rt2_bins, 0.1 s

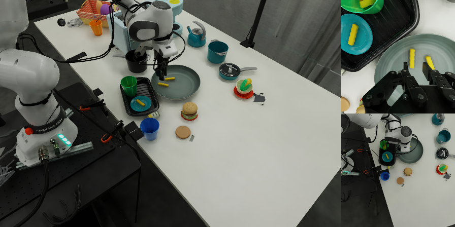R 523 6 76, -1 1 -100, 84 54 0, 34. Camera 44 -638 791, 39 48 -78, 78 -63 0

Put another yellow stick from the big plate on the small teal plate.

0 130 128 120 128 128 131 156
